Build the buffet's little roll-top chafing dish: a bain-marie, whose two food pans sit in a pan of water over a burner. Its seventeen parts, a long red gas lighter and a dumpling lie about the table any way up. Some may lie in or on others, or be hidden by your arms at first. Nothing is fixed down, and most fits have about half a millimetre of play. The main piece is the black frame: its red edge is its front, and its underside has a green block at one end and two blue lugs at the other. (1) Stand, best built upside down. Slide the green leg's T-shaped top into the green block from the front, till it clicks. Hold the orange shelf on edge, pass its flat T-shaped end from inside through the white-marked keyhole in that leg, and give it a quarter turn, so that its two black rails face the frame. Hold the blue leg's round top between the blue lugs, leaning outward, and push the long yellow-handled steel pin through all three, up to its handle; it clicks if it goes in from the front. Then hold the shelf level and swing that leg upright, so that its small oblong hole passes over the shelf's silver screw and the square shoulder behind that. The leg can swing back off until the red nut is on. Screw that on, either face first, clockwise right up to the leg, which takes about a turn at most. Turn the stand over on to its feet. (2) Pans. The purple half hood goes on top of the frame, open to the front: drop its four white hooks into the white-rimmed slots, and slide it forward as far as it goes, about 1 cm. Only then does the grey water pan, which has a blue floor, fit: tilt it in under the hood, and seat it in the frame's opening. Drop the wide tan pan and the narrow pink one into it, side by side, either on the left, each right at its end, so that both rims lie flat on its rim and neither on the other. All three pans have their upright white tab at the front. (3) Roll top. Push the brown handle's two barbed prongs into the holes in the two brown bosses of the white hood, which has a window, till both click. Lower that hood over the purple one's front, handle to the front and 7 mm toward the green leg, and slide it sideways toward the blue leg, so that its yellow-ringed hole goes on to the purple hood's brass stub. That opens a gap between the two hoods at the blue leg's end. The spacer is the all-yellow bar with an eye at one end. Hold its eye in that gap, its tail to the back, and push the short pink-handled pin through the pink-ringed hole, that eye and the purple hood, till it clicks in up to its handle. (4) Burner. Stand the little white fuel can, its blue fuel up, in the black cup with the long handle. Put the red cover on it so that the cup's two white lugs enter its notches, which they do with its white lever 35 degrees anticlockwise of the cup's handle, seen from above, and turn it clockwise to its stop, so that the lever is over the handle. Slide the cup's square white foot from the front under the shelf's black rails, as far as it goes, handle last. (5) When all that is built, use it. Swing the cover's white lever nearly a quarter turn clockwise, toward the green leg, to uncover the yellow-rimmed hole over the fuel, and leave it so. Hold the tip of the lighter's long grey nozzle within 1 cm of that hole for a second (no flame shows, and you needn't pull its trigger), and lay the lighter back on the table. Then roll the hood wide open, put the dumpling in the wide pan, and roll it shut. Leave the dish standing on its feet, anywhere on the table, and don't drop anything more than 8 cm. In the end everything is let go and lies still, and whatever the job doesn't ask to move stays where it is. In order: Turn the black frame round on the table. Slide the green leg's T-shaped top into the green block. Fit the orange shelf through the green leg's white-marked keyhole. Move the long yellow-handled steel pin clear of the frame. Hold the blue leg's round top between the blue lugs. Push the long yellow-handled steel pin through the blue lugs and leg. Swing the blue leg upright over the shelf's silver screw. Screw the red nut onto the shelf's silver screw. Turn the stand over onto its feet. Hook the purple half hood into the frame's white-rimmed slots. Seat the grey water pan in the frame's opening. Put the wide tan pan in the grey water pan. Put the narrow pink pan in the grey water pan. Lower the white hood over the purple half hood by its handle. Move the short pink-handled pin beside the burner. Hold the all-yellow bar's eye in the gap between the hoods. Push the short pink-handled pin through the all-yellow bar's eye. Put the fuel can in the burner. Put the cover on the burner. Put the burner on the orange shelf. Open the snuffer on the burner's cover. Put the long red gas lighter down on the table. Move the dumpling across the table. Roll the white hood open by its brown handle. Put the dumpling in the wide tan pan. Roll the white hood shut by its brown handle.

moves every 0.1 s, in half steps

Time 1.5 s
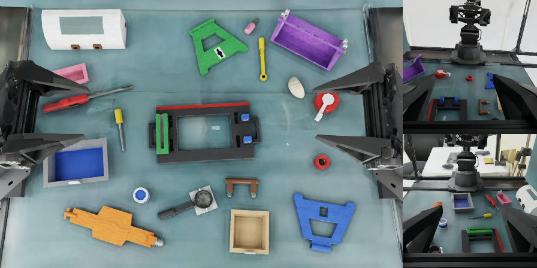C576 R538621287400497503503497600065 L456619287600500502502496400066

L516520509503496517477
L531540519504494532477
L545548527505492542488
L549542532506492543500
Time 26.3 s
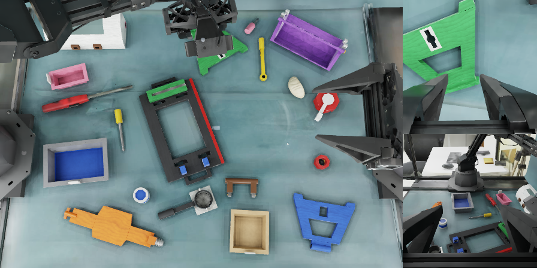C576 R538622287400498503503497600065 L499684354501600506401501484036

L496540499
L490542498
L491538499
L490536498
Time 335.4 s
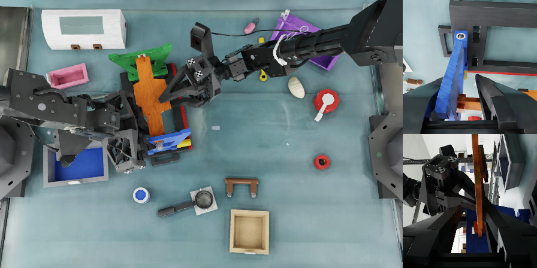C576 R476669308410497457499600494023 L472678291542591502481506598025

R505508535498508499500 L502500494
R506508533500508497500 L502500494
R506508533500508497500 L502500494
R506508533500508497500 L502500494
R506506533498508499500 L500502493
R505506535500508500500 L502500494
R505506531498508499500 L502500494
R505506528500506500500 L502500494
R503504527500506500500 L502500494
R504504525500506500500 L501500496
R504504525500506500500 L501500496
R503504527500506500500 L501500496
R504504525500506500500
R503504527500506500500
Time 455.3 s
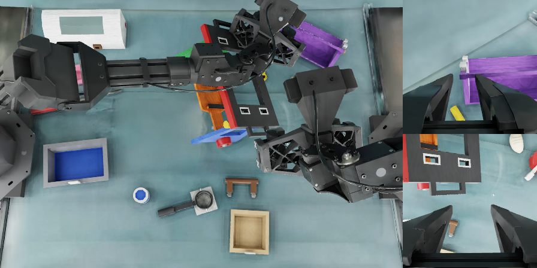C576 R535649288488585551598502520043 L542670357545547576584507446025

L490556490486492500500
L490554490486492500500
L488554489486492500500
L488556489486492500500
L490554490486492500500
L491554489486492500500
L488556489486492500500
L490554490487492498500
L490556490487494501500
L488556489487492501500
L488556489487492501500
L500500500500500500500
hold
L498506499
L498508499
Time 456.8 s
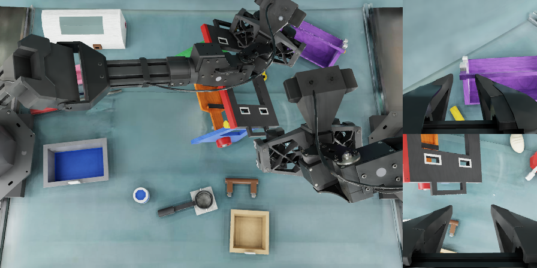C576 R535649288488585551598502520043 L542670357545546576584507446025

R498506499515494496482 L498508499
R499514494529488491482 L498508499
R499520487539482486490 L497508500
R502522487540480484500 L498508499
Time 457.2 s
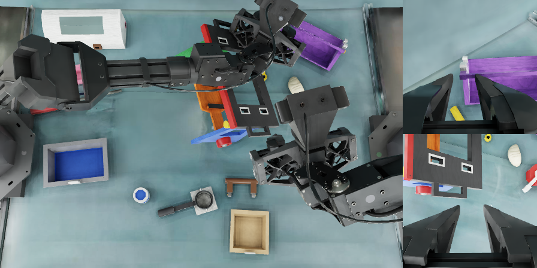C576 R534650287488577563596493526026 L542670357545546576584507446025

R504522491541482483500 L498508499
R505522493543482484500 L498508499
R506522492543482484500 L498508499
R505522489542482485500 L498508499
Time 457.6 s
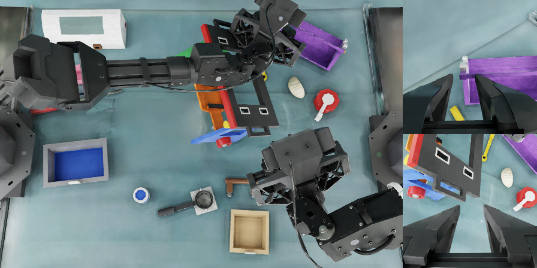C576 R533653286487560579592477533026 L542670357545546576584507446025

R506522492544482487500 L498508499
R506522492544482487500 L498508499
R506520492545482485500 L498508499
R506518492543482484500 L498508499
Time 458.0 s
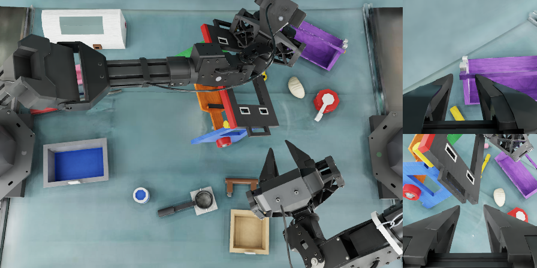C576 R533656284482540590585461535026 L542670357545546576584507446025

R505518493542482485500 L498508499
R505518493544482487500 L498508499
R503518495544482487500 L498508499
R503516495544482487500 L497508500
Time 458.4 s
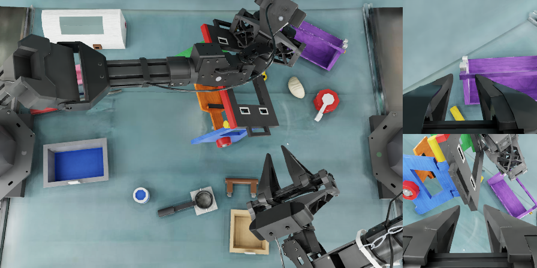C576 R532659283476522594578447533026 L542670357545546576584507446025

R503516495544482487500 L497508500
R502516497544482487500 L498508499
R504508498529488491500 L497508500
R503506502526488491500 L498508499
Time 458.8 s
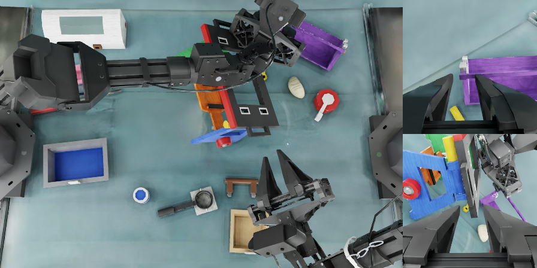C576 R530662282467502594570434526026 L542670357546546576584507446025

R502508504529488491500 L497508500
R502508504529488491500 L497508500
R502506504530488489500 L497508500
R501504508531488490500 L498508499
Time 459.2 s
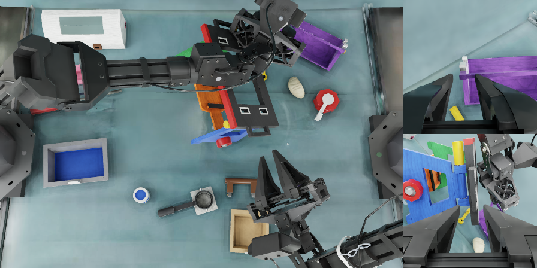C576 R529663283461491592566428521026 L542670357546546576584507446025

R500502510530488489500 L497508500
R504500508519492494500 L497508500
R507498507510496497500 L497508500
R510496510 L497506500
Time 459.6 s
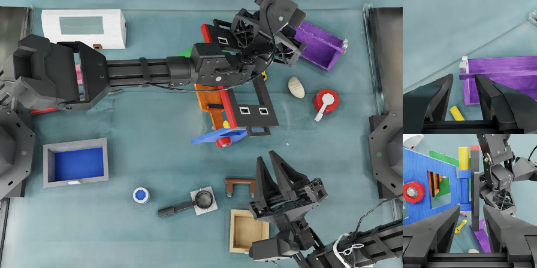C576 R527664282454483587562423517026 L542670357546546576584507446025

R511496508 L497508500
R511496508 L497508500
R511494508 L497508500
R510496507 L497508500
R511496508 L497508500
R511496508 L497508500
R510496507 L497508500
R510496507 L497508500
R510496507 L497508500
R511496508 L498508499
R508496506 L497508500
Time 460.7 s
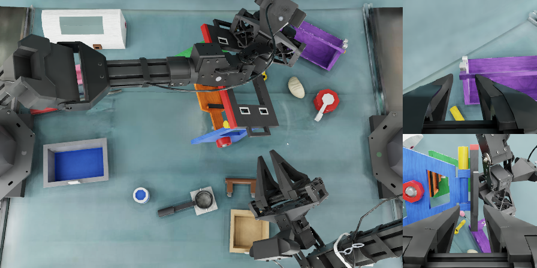C576 R528664283454482587561423516026 L542670357546546576584507446025

R500498500500500500500 L498508499
R497500498 L497508500
L497508500
L497508500
L497508500
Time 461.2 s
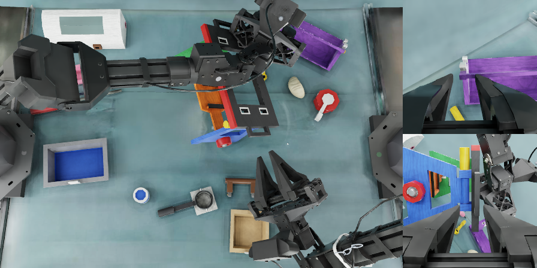C576 R528664282454482587561422516026 L542670357546546576584507446025

L497508500
L497508500
L497508500
L497508500
L497508500
L497508500
L497508500
L497508500
L497508500
L497508500
L497508500
R505500503 L497508500
R508502506501500498500 L497508500
R506496523 L497508500
R500492534 L497508500
R498490538 L497508500
R496492534 L497508500
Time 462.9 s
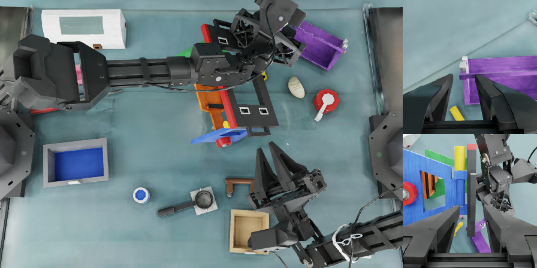C576 R527663287455482587560422515026 L542670357546546576584507446025

R496494527 L497508500
R497496522 L497508500
R499498519500500500500 L497508500
R497498518 L497508500
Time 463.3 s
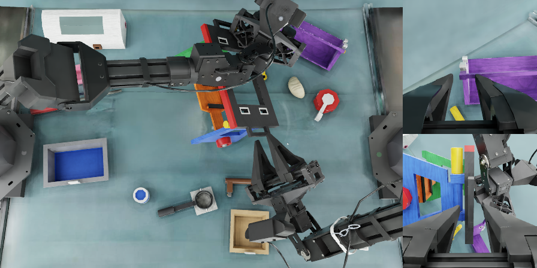C576 R526662290455482587561422515026 L542670357546546576584507446025

R496498517 L497508500
R496498519 L497508500
R499500516 L497508500
R500500510 L497508500
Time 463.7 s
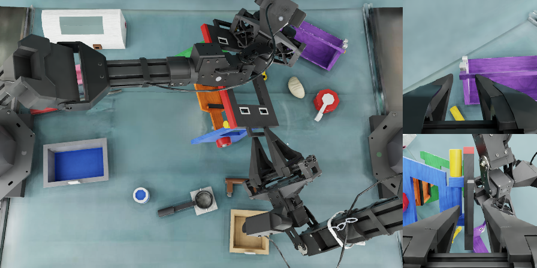C576 R525662293455482588561422515026 L542670357546546576584507446025

R501500506 L497508500
R502500504 L497508500
R502502504 L497508500
R503502502 L497508500
R504502505 L497508500
R504502505 L497508500
R504502505 L497508500
R504502505 L497508500
R503502502 L497508500
R502502504 L497508500
R502502504 L498508499
R503502502 L497508500
R499500502499500502500 L498508499
R496498499 L497508500
R494498498498500503500 L497508500
R493498500497500505500 L497508500
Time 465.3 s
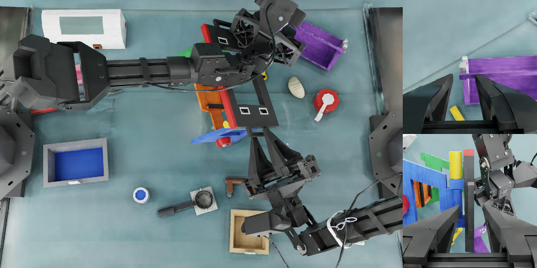C576 R525661293455482588561423516026 L542670357546546576584507446025

R497498500 L497508500
R500500500500500500500 L498508499
L497508500
L498508499
L497508500
L497508500
L497508500
L497508500
L497508500
L497508500
L497508500
L497508500
L497508500
L497508500
L497508500
R502502501500500500474 L497508500
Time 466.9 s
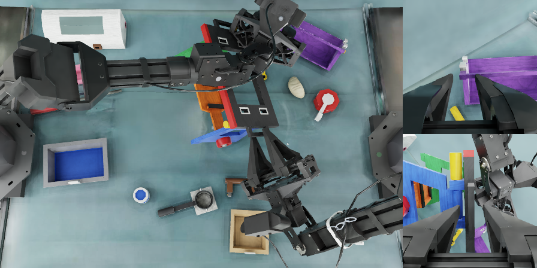C576 R524661293455482588562423516026 L542670357546546576584507446025

R502500501500500500474 L498508499
R500500500500500500488 L497508500
R500500500500500500494 L497508500
R502502501500500500494 L497508500
R500500500500500500494 L497508500
L497508500
L498508499
L497508500
L497508500
L498508499
L497508500
L498508499
L497508500
L497508500
L498506499
L498508499
L497506500
L498508499
L500486500
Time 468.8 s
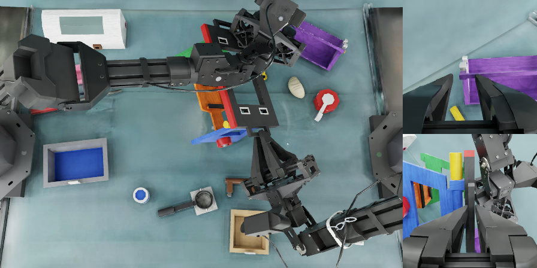C576 R524661293455482588562423516007 L542670357546546576584507446025

L504464501
L507440500
L512420501
L512400504503500492500
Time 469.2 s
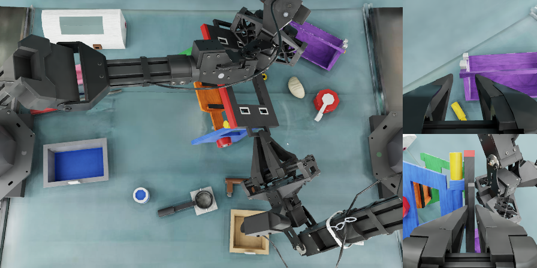C576 R524661293455482588562423516007 L542669356543551575584509446025

L510386502504500491500
L494358498505500489500
L477330494506500487500
L481356496506500487500
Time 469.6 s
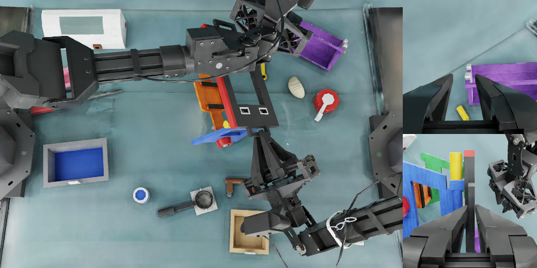C576 R524661293455482588562423516007 L540655355543550575584508446025

L465370490504500491500
L448372488505500493500
L436370480505502493500
L431384476506502492500
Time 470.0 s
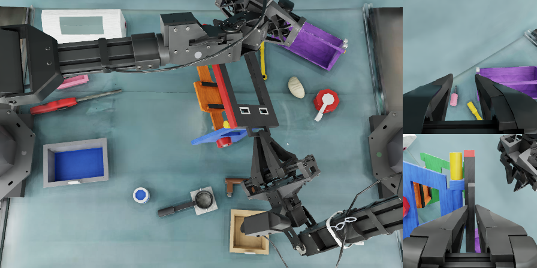C576 R524661293455482588562423516007 L532641352543550575584508446025

L430406475505500493500
L430418475506500495500
L426426473506500495500
L430432475506502495500
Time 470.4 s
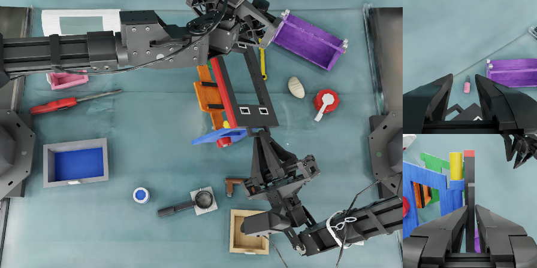C576 R524661293455482588562423516007 L520634347543550575584508446025

L449444486505500493500
L458450490505500493500
L462454488506500495500
L464454489506500495500
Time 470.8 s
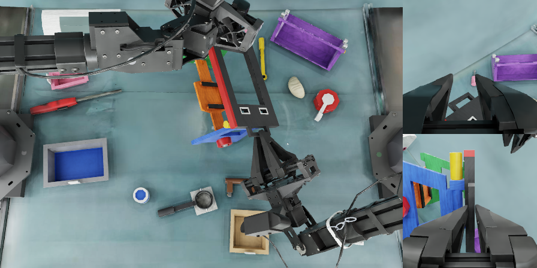C576 R524661293455482588562423516007 L512630344543550575584507446025

L470456491505502496500
L475460494505502496500
L478464497503500495500
L481466496503500495500
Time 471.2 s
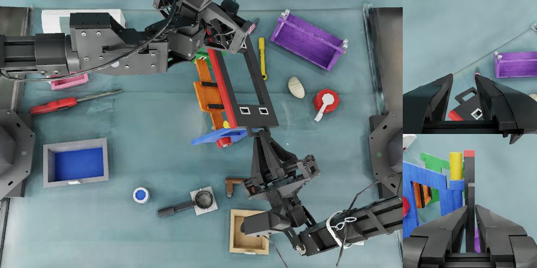C576 R524661293455482588562423516007 L508628342544550575584507446025

L482466497505500496500
L482466497503500495500
L482466497503500495500
L488470499505500496500
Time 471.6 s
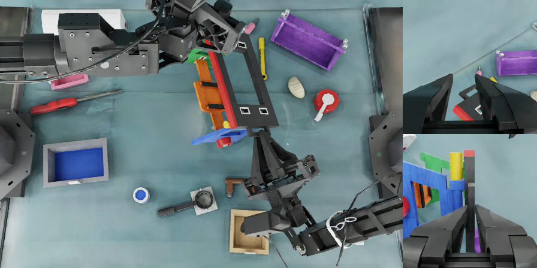C576 R524661293455482588562423516007 L506627341544550575584507446025

L493472503505500496500
L496474502
L497472505503500495500
L497472505503500495500
L497474505503500495500
L498474503505500496500
L498472503503500495500
L497474505505500496500
L497474505503500495500
L498472503503500495500
L498472503503500495500
L497474505505500496500
L498480503
L500492500501500498500
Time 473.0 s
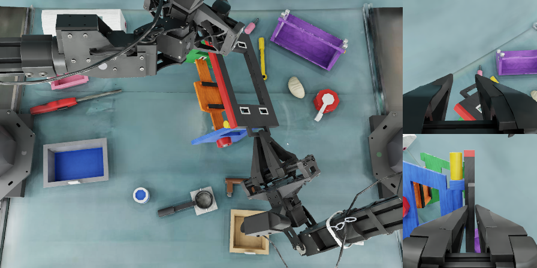C576 R524661293455482588562423516007 L505627341544550575584507446025

L501498498
hold
L502494501
L502490504
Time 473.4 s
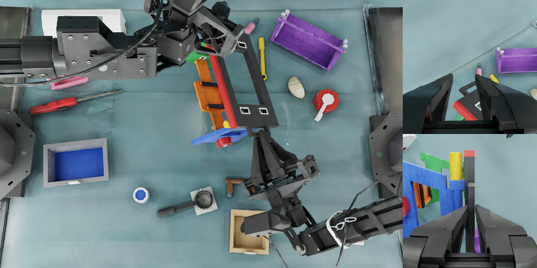C576 R524661293455482588562423516007 L505628340543550575584507446025

L502490504
L502490504
L502490504
L502488504
L502490504
L502488504
L502490504
L502488504
L502490504
L502490504
L502490504
R488498496502500490494 L502490504
R473498493505500479494 L502488504
R462496491507500473494 L502490504
R458498490507500473494 L502490504
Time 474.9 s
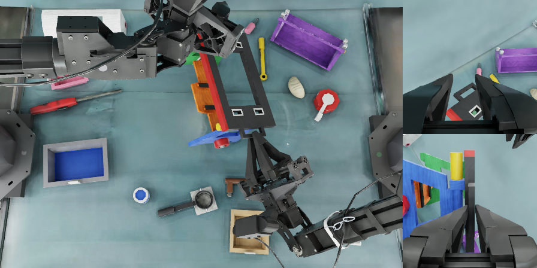C576 R521661292453485587551415512007 L505628340544550575584507446025

R459500489505500472494 L502490504
R459502489506500470494 L502488504
R458504487506500470494 L502488504
R458506487507500473494 L502490504
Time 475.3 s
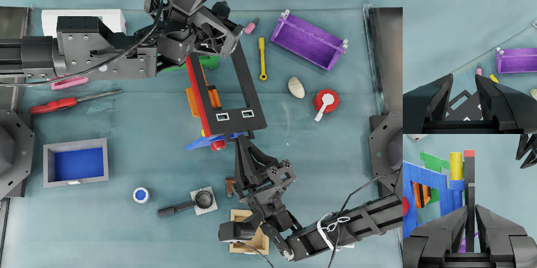C576 R514661290451490587533406508007 L505628340544550575584507446025

R456510489507500473494 L500488503
R456512489508498471494 L500488503
R469508493504498483494 L500492503
R471510492503500485494 L500492503
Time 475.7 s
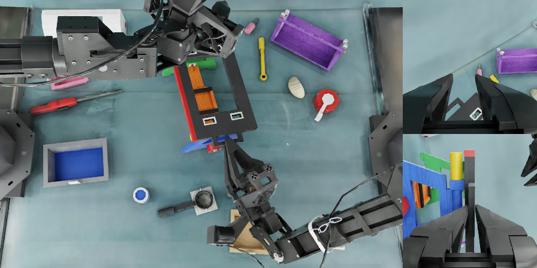C576 R509662289450494586520402505007 L505628340544550575584507446025

R471512492504500483494 L500492503
R472512491504500483494 L500492503
R480508493502500490494 L500492503
R482508495501500491494 L502492501
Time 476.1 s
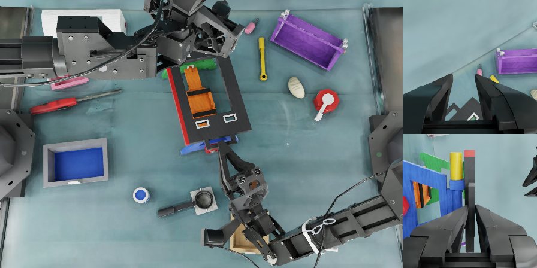C576 R506664288449497586509400502007 L505628340544550575584507446025

R480508493501500491494 L502494501
R479510492502500490494 L502494501
R479510492504500488494 L502494501
R480510493502498490494 L502494501
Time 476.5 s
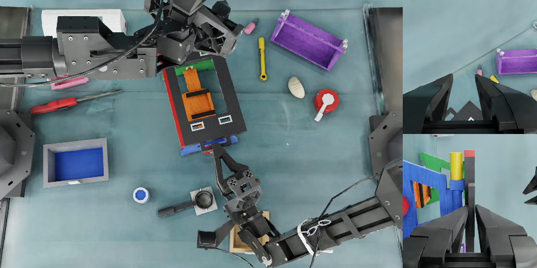C576 R504665287449499586502400500007 L505628340544549575584508446025

R485506497 L502494501
R488502496 L502494501
R491502496 L502494501
R492502497 L502494501
R492502497 L502494501
R492502497 L502494501
R492502497 L500496500
R492502497 L502494501
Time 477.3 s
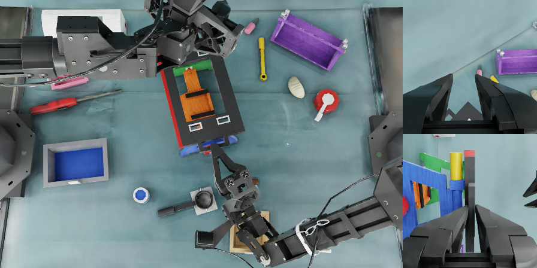C576 R503665287449500586500400500007 L505628340544549575584508446025

R492502497 L502494501
R493502495 L502494501
R497502498 L500494500
R497500498 L502494501
L502494501
L500496500
L502494501
L502494501
L502494501
L500496500
L500496500
L500494500
R500502500500500500519 L500494500
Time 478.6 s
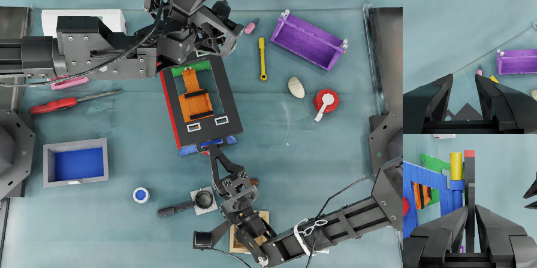C576 R502666287449500586500400500007 L505628340544549575584508446025

R500502500500500500519 L502494501
R500502500500500500514 L500494500
L500496500
L502494501
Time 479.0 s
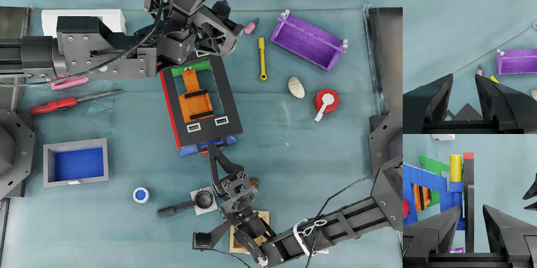C576 R502666287448499586501400499024 L505628340544549575584508446025

R504502501 L500496500
R504502501 L500496500
R504502501 L500496500
R503502502 L500494500
R503502502 L502494501
R503502502 L500494500
L500496500
L500496500
L502494501
L502494501
L500496500
L500496500
L500494500
L500494500
L500496500
R508500489 L508496471496500502500
R513500478 L514496442493500503500
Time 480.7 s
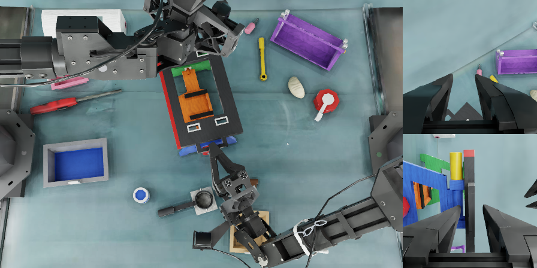C576 R502666287449499586501400500024 L505627340543550575584507447025

R519500467 L520500419493500503500
R513500470 L518506439
R513500470 L523512446497500505500
R515502471 L531514446495498507500
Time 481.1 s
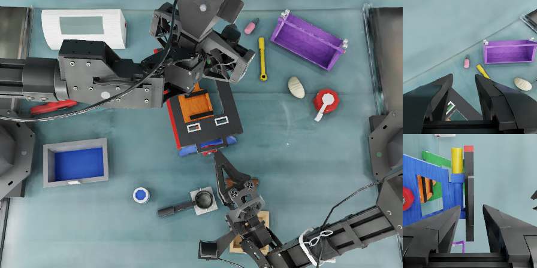C576 R505666282449499586501400500024 L509626327543552573584506446025

R518500464 L537514430494498505500
R512500469 L529512445
R505500482 L542524464495502504500
R500498493 L557536481494500505500
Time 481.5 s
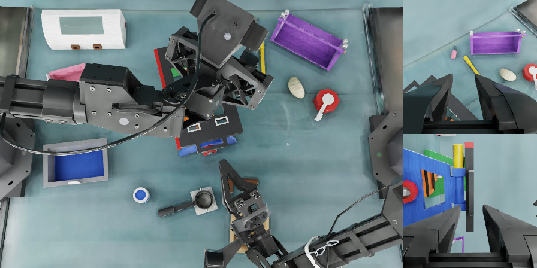C576 R507666279449499586501400499024 L516627318543555571584505446025

R499498494 L565542484495498507500
R499498494 L560550505494498505500
R499500494 L553558522494500505500
R497500493 L549562539494500505500
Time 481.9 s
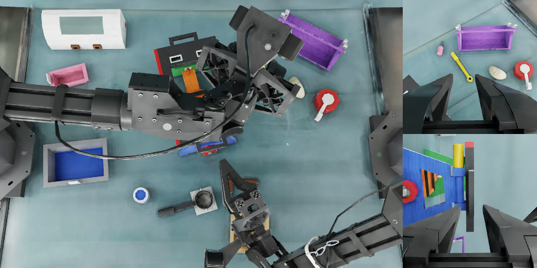C576 R507666279449499586501400499024 L526635318541559569584505446025

R497498493 L531542539
R497498493 L525544544
R497498493 L526550547496498502500
R498498496 L530562555493500503500
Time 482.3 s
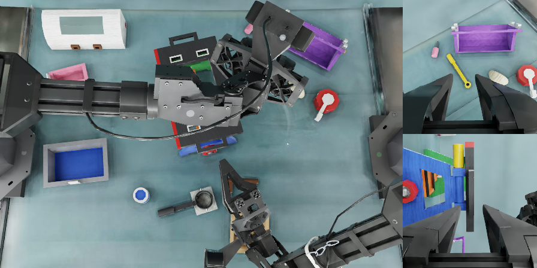C576 R507666279449499586501400499024 L531644324540561568584505446025

R498498496 L518544544
R497498493 L517544546495498504500
R498498496 L521552547495500504500
R498500496 L522566552495500504500
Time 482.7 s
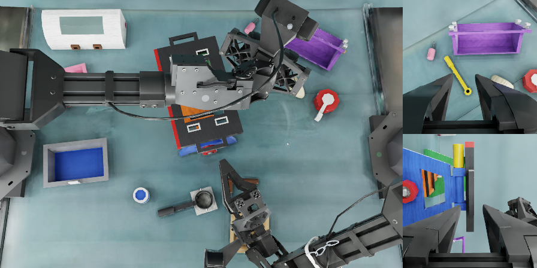C576 R507666279449499586501400499024 L535652331539564566584505446025

R497498493 L513544544
R498498496 L511544547496498502500
R498500496 L514550549495500504500
R498500496 L518562554493500503500
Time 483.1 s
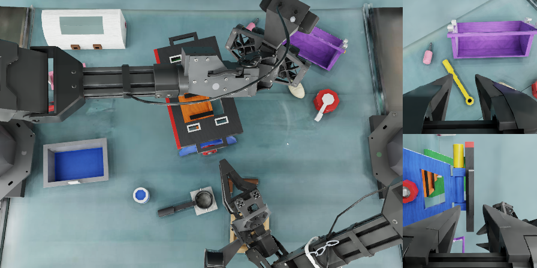C576 R507666279449499586501400499024 L537659337538566565584505446025

R499500494 L510542546
R499500494 L508544547496498502500
R499500494 L513550548496498502500
R498498496 L514558549493498503500
